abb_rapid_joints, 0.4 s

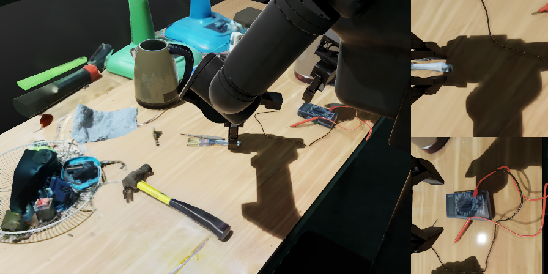R joints 21 -69 25 -117 90 -30 40, 220 -331 76, 26 0 -97, 0 100 0, 81. L joints -36 8 -80 -68 -53 9 -70, 324 -46 14, 0 0 -100, -57 82 0, 32. Camera -204 769 766, 49 -63 -61, -79 -61 1
T_ROB_R: MoveAbsJ [20.6,-68.8,24.8,-117.4,89.7,-30.0,39.9], vmax, fine, tool0;
T_ROB_R: g_MoveTo 80.7;
T_ROB_L: MoveAbsJ [-35.6,7.9,-79.6,-67.8,-52.5,8.7,-70.5], vmax, fine, tool0;
T_ROB_L: g_MoveTo 32.2;

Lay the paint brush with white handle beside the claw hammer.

T_ROB_R: MoveAbsJ [21.5,-70.1,24.1,-118.6,88.7,-29.5,40.4], vmax, fine, tool0;
T_ROB_R: g_MoveTo 80.9;
T_ROB_L: g_MoveTo 31.6;
